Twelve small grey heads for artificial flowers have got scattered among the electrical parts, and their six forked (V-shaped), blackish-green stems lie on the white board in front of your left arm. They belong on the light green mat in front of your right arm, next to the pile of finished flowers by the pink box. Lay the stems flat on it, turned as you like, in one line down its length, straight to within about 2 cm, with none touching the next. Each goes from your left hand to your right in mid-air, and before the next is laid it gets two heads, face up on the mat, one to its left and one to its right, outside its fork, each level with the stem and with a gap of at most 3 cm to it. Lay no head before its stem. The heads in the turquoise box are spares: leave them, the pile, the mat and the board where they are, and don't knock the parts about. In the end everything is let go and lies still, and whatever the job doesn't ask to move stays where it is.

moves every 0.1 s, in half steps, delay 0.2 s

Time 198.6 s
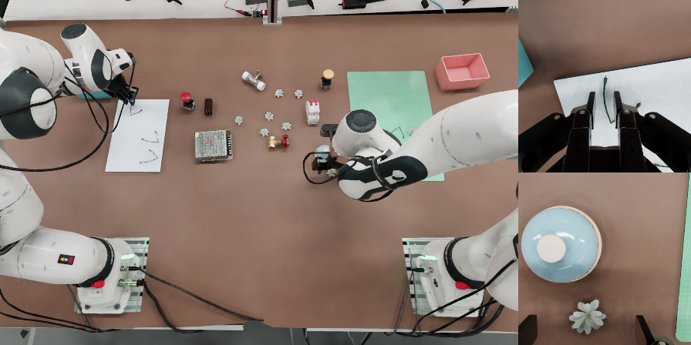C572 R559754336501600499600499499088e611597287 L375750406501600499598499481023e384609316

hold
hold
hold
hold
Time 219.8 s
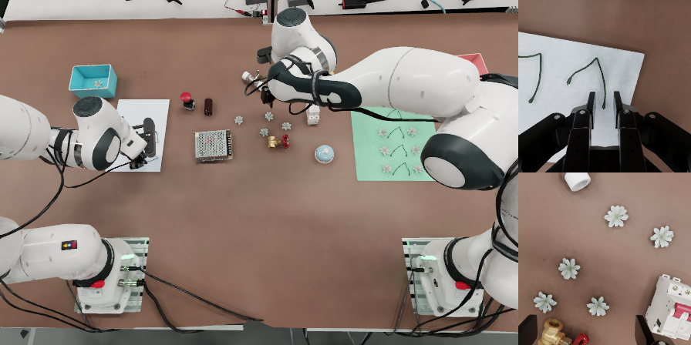C572 R515730389500600499594500535088e593622307 L396749347500600499514499401023e384590282

R460612517
R468580513502504502500
R472558509502504504500
R474542507502506504500
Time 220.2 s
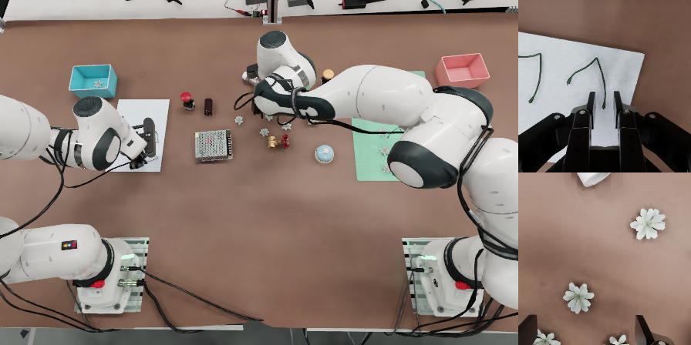C572 R509749391503600498593498536088e586636312 L396749347500600499514499401023e384590282

R476536505502506504500
R476534503502506504500
R476534501502504504500
R478534502502504504500
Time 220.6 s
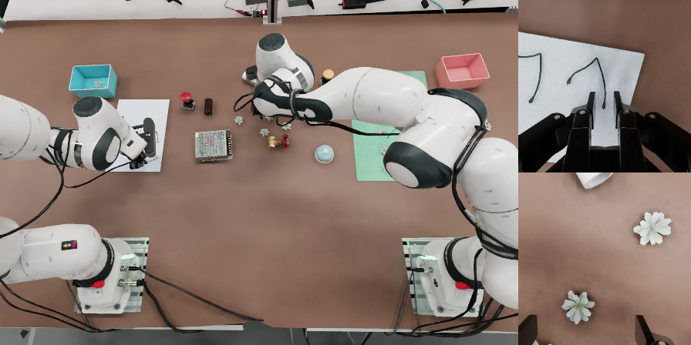C572 R508751392503600498593498536088e585639313 L396749347500600499514499401023e384590282

R478536500502504504500
R480532500
R484524500
R490512502
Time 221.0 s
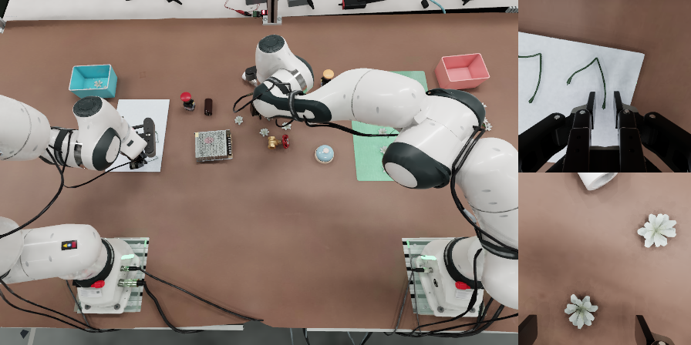C572 R507752392502600499594499535088e585640313 L396749347500600499514499401023e384590282

R496500502
R500494502
R502492500
R504494498
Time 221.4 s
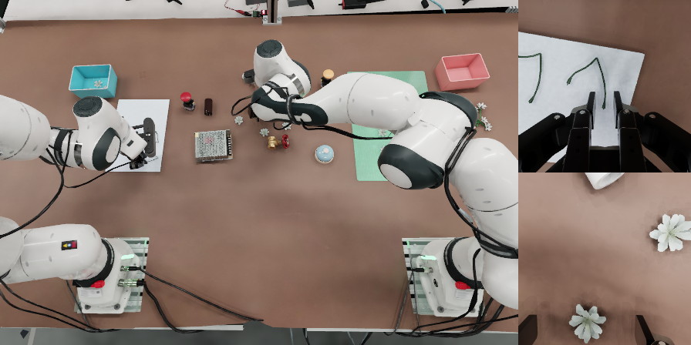C572 R505756392501600500594499534088e584643314 L396749347500600499514499401023e384590282

R506496496
R506496494
R504496494
R504496494
R504496494
R504496494
R504498492498500498460
R502500490498500498460
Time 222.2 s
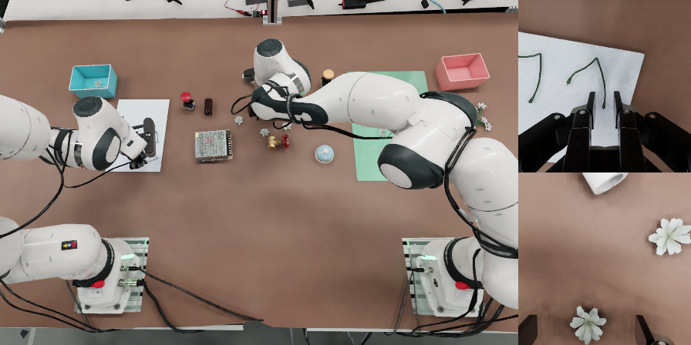C572 R505755392500600500594500534088e584643314 L396749347500600499514499401023e384590282

R502500492498500498460
R502498496500500500460
R502498498500500500460
R502498498500500500460
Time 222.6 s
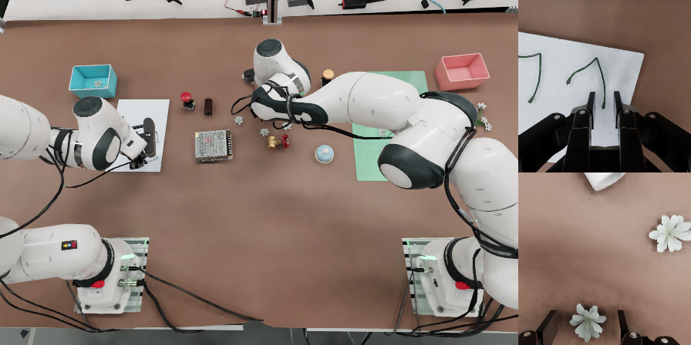C572 R505755392501600499594499534052e584643314 L396749347500600499514499401023e384590282

R502498498500500500463
R502498498500500500478
R504474498500500500478
R506452498500500500478
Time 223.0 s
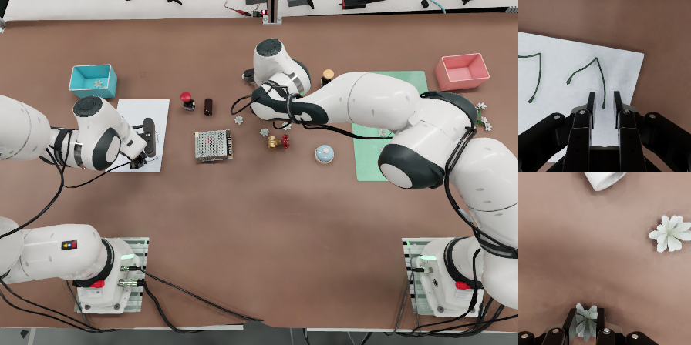C572 R505755392501600499594499534022e584642314 L396749347500600499514499401023e384590282

R522406496500498500490
R538370495500494498490
R580358496500486498490
R618360496500478498490
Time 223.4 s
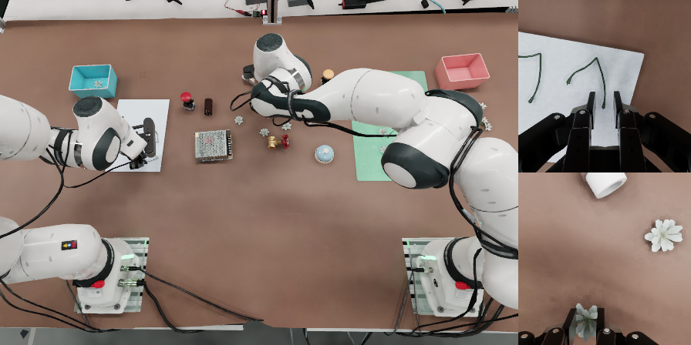C572 R505748392500600499594500534022e586638313 L396749347500600499514499401023e384590282

R662398495500468498490
R690434492500464496490
R702474490500462498490
R700498490502460500490
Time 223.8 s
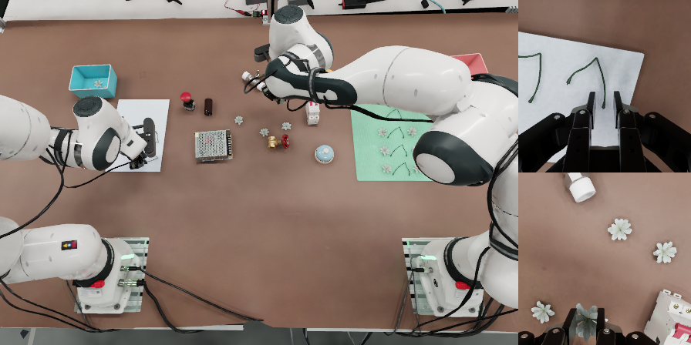C572 R519728393500600499591500542022e595622309 L396749347500600499514499401023e384590282

R696512490502458500490
R692514492504458500490
R686510496504458500490
R684506500506460502490
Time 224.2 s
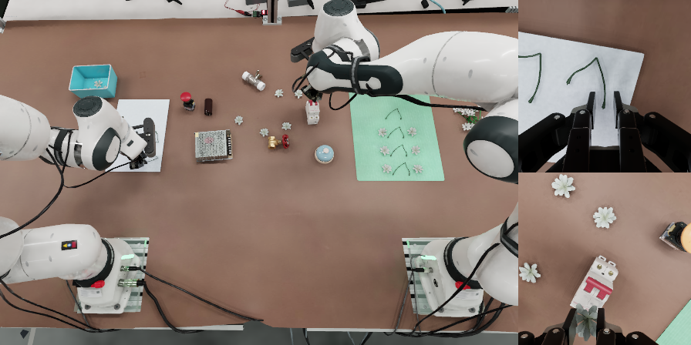C572 R549727392501600497582500558022e609608305 L396749347500600499514499401023e384590282

R684502502506460502490
R686500504506460502490
R686500506506460500490
R686500508506460500490
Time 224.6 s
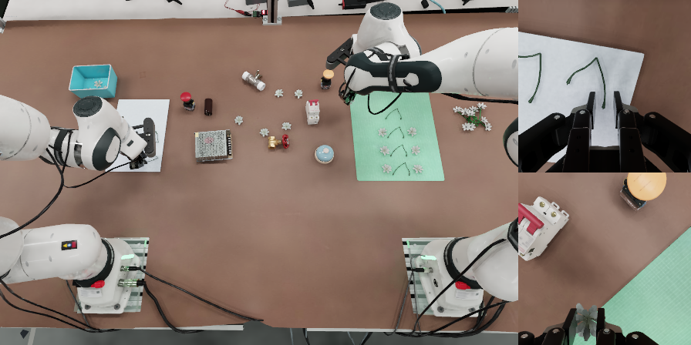C572 R576729391501600497569501572022e620601302 L396749347500600499514499401023e384590282

R684506510506460500490
R682512510506460502490
R674536512506460500490
R666556511506462500490
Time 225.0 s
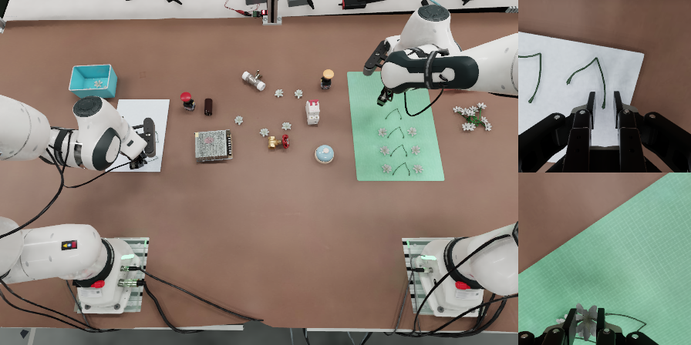C572 R605731391501600497555502584022e629597299 L396749347500600499514499401023e384590282

R630578513506470500490
R596594516506478500490
R554594521504486502490
R525588527504490502490
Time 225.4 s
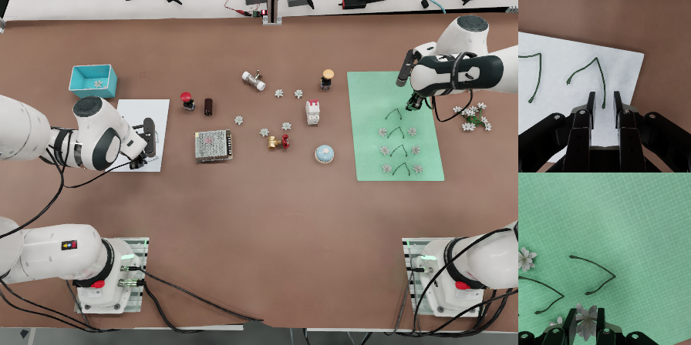C572 R629738389502600498540501592022e634597300 L396749347500600499514499401023e384590282

R507568530504494502490
R501552532504496502490
R499534532504496502490
R501522536504496502490
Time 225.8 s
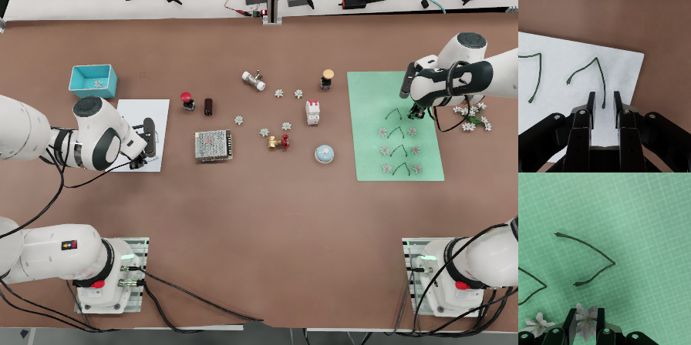C572 R634750388502600498536501593022e635601306 L396749347500600499514499401023e384590282

R503514536504496502490
R505510538506498502490
R505510536506498502490
R505510536
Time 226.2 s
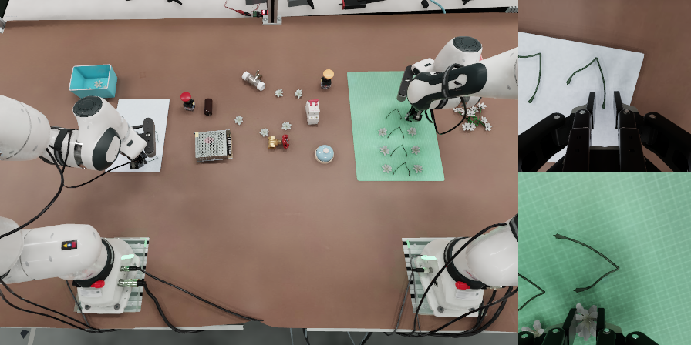C572 R633752388502600498536501593022e634602308 L396749347500600499514499401023e384590282

R505512534
R505512530
R504510522
R500506512
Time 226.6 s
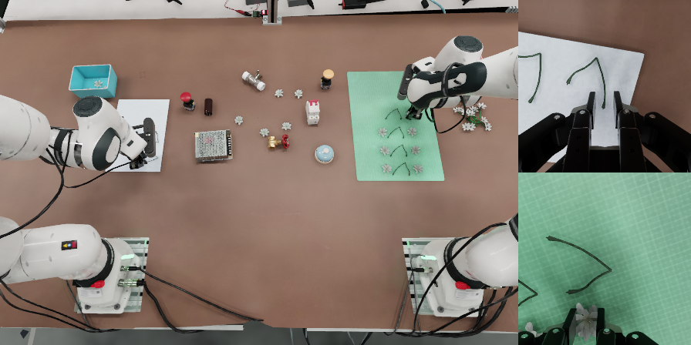C572 R634753390502600500535500594022e634603309 L396749347500600499514499401023e384590282

R498502504
R496498500
R498494496
R500494496
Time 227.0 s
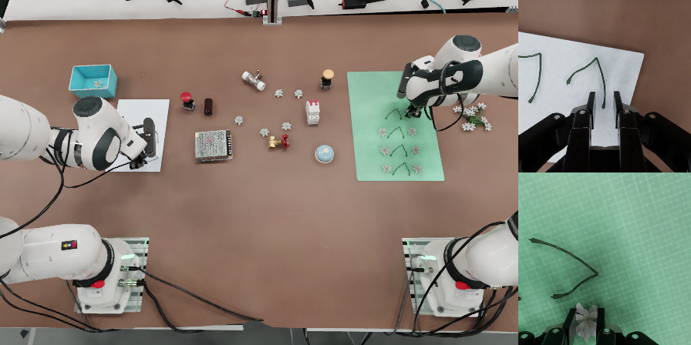C572 R634754393501600500535499594022e634605312 L396749347500600499514499401023e384590282

R500494496
R500494496
R500494496
R500494496
R500494496
R500494496
R500494496500500500540
R500492496500500500540
R498470496498500500540
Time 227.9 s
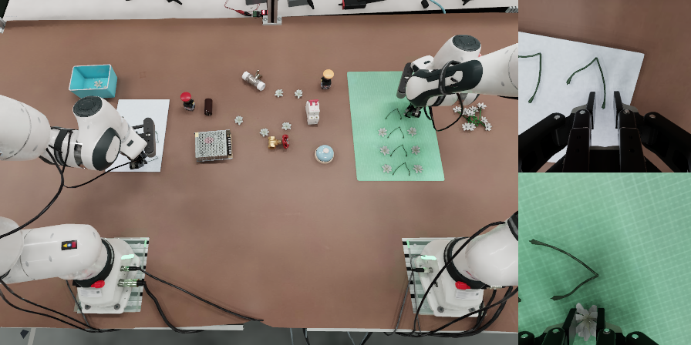C572 R634754393501600500535499594022e634605311 L396749347500600499515499401023e384590282

R494450496498500500540
R466418499498504500540
R440396505498506500533
R394402516498512498521
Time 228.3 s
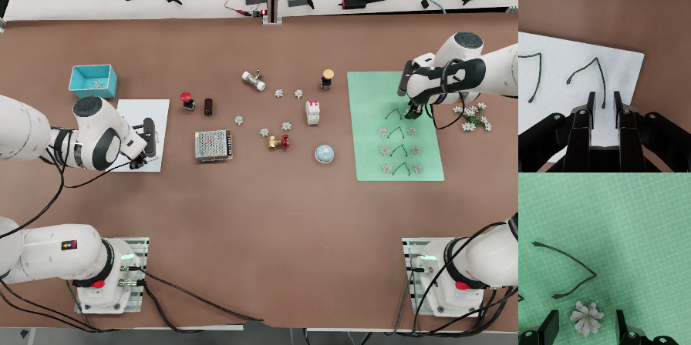C572 R633751394501600501535499594061e634603309 L396749347500600499515499401023e384590282

R359420525498516496508
R337448533498518494500
R333472539496520494500
R337486545496520492500
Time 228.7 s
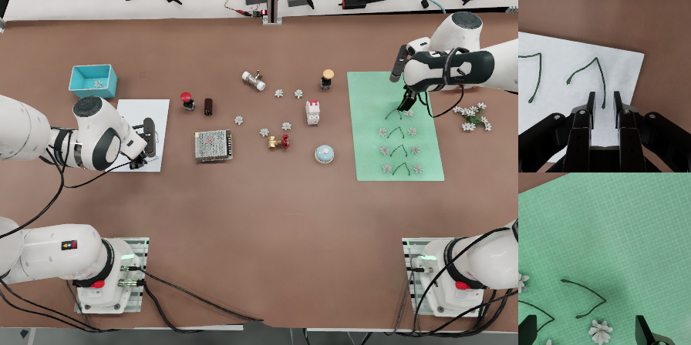C572 R618736396498600501539499592088e632598302 L396749347500600499515499401023e384590282

R343496553496520492500
R343502559496520490500
R341506563496522490500
R339506565498522490500
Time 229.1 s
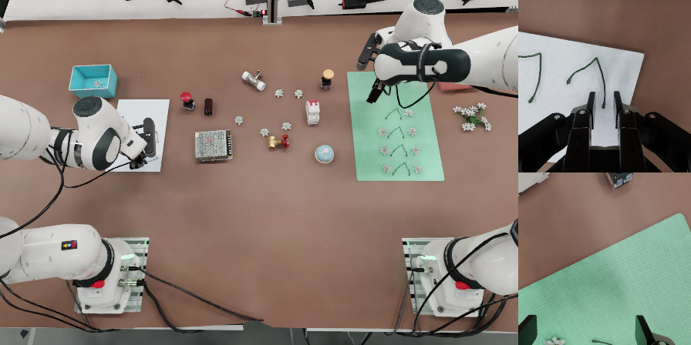C572 R591729399497600501546501589088e625600302 L396749347500600499515499401023e384590282

R337506567498522490500
R335506567498522488500
R335506567498522488500
R343528567500520488500
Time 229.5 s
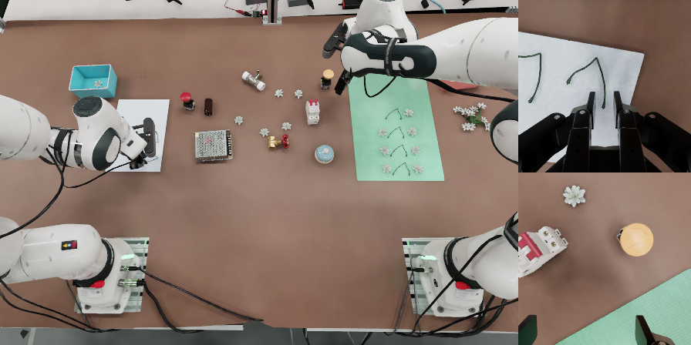C572 R565725404496600500554502584088e616607308 L396749347500600499515499401023e384590282

R353552565500520490500
R389604558500516490500
R421646548500514488500
R457662539502512488500
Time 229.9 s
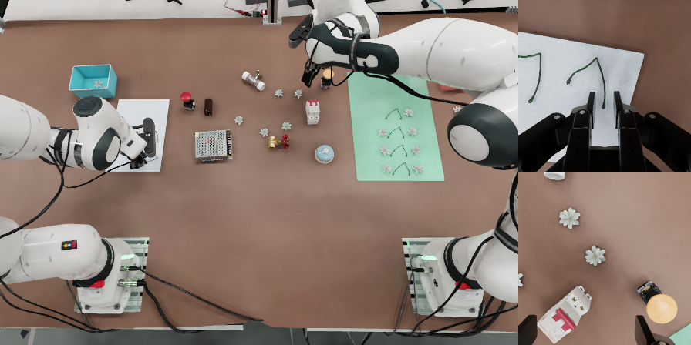C572 R541724410496600499561503580088e606618315 L396749347500600499515499401023e384590282

R481660530502508490500
R491628526504506492500
R496596522504506492500
R496566520504506494500
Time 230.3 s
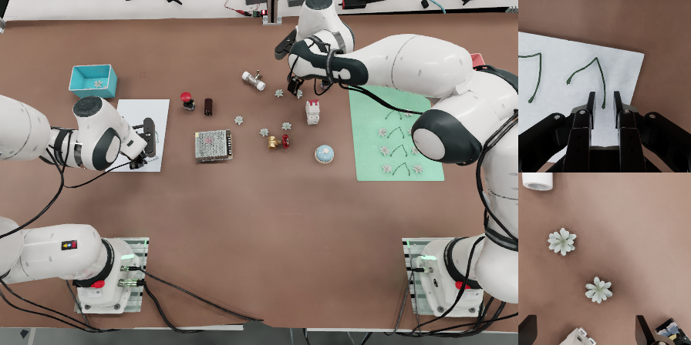C572 R535743413498600498563503578088e599632321 L396749347500600499515499401023e384590282

R496550518504506494500
R498538516506506494500
R498532514504506494500
R500530514504506494500
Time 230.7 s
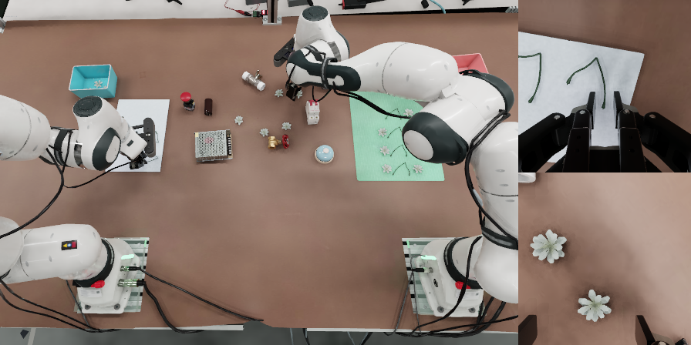C572 R534751414499600498563503578088e598638323 L396749347500600499515499401023e384590282

R500530512504504494500
R500530512504504494500
R500530512504504494500
R500528510504504494500
R498520508
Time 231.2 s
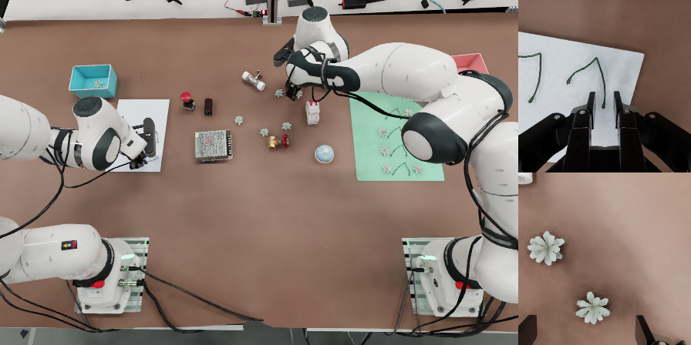C572 R534752414499600498564502577088e597639324 L396749347500600499515499401023e384590282

R496512504
R496500502
R498494500
R500492498
